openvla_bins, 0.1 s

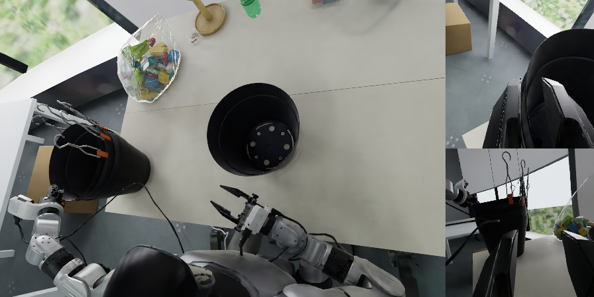R -8 109 584, -86 -48 15, 50 -85 13, 34. L -511 121 769, -40 -49 77, 46 -84 -29, 16. Camera 718, -44 -24 -87

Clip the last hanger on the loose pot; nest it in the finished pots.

128 128 128 128 128 128 105 128 128 128 128 128 128 54
